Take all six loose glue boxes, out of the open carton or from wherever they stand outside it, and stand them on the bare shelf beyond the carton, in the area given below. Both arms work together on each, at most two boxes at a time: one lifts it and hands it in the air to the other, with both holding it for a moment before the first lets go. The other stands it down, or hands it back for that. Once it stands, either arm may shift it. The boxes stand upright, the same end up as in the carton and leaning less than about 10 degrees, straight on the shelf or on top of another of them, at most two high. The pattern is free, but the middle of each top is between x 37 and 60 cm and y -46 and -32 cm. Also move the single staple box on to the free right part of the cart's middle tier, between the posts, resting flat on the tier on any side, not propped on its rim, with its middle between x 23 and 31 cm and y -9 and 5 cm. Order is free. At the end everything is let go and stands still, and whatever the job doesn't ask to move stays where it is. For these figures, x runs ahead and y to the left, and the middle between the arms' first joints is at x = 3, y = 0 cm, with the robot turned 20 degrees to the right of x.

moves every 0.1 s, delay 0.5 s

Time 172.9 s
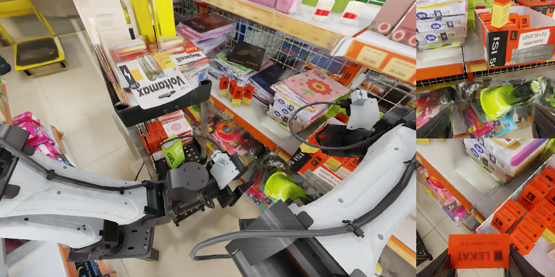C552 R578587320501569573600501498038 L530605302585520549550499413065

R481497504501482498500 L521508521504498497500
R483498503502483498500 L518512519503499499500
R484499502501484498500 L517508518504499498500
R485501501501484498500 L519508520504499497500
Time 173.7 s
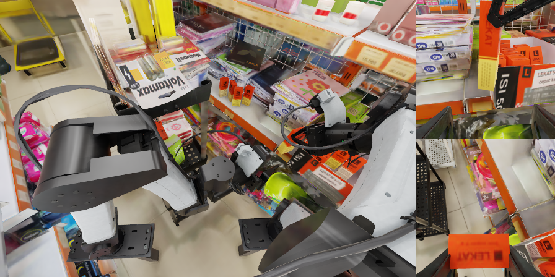C552 R563590322472573563592502538038 L547605315584501553553499416065

R487501497501494500500 L506511511
R487502496501495501500 L505512511501499501500
R487504496500496502500 L505511511501499501500
R487505495500496502500 L505510512502499500500
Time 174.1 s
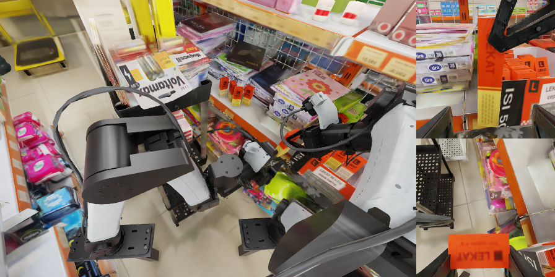C552 R560591322466574558587502548038 L553604318584495554554499416065

R489504496500496502500 L503511510
R491503497500497501500 L501512508
R492501498 L499512506500500503500
R493501498 L499511506
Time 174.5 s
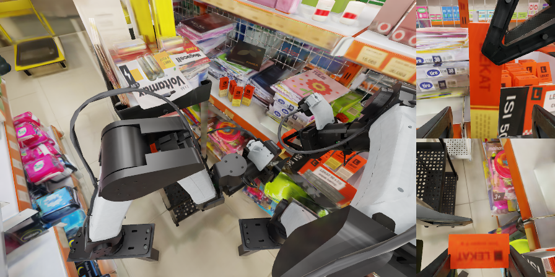C552 R558592322464574557585501553038 L556604320583492555555499416065

R494501498 L498511506
R495501498 L498511506
R495502498 L499511506
R495502498 L499511505
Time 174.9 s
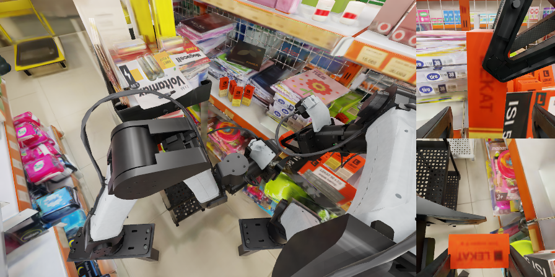C552 R557592321463574556584501554038 L557604322583489555555499417065

R495501498 L499511505
R495501498 L499511505
R495501498 L499511505
R495501498 L499511505
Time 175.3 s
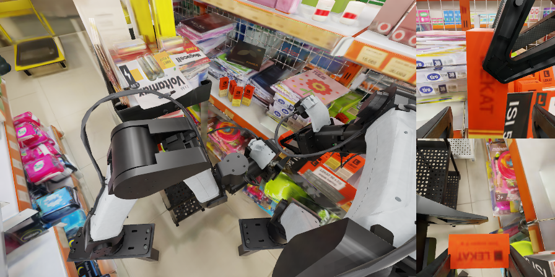C552 R556592321463574556584500555038 L557604322583489555555499417065

R495501498 L499510504
R495501498 L499507502
R496501499 L500503501
R498500500
